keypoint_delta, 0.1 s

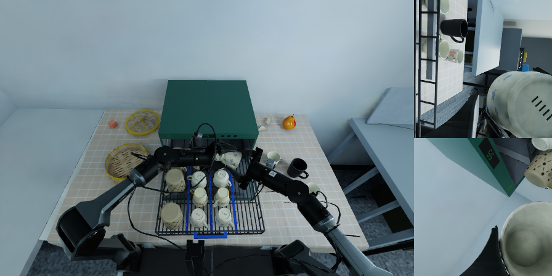R 104 563 352, -71 28 64, -38 61 -69, 65. L 78 551 358, 92 31 23, 30 -95 8, 89. Camera 897, 1 78 62, 100 -2 0

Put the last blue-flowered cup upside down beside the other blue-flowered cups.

R500500500496507492504493508 L500500500488538497512463503
